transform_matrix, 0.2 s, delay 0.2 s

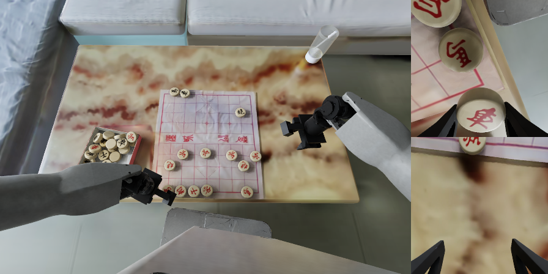R 468 -225 139, -8 13 -99, 97 23 -4, 67. L 228 275 54, 2 2 -100, -96 29 -1, 45. Base. Head 8 68. Camera 154 66 822, 37 5 -93, 15 -99 0
right matrix: -0.224 0.972 -0.075 0.468 0.963 0.233 0.133 -0.225 0.147 -0.042 -0.988 0.139; gripper: 0.067
left matrix: -0.289 -0.957 0.021 0.228 -0.957 0.289 0.018 0.275 -0.023 -0.015 -1.000 0.054; gripper: 0.045
base: 0.000 0.000 0.000
head: 0.139 1.192

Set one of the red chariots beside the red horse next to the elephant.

right matrix: -0.225 0.971 -0.076 0.468 0.963 0.233 0.133 -0.225 0.147 -0.043 -0.988 0.139; gripper: 0.068
left matrix: -0.286 -0.958 0.022 0.228 -0.958 0.287 0.021 0.276 -0.026 -0.015 -1.000 0.047; gripper: 0.040
